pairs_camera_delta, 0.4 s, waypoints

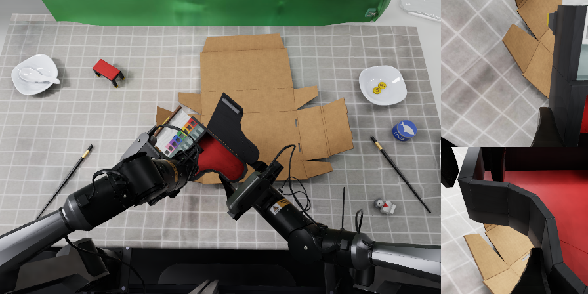R 29 48 709, -59 -55 59, 67 -75 -2, 55. L -75 55 694, 19 4 98, 67 -73 -10, 30. Camera 856, -2 -34 -94

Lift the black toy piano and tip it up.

R: position x=+2 y=+0 z=+2 rotation rx=+0.2 ry=+0.5 rz=+0.2 grip=-15 | L: position x=-1 y=+1 z=-3 rotation rx=-0.5 ry=+0.6 rz=-1.2
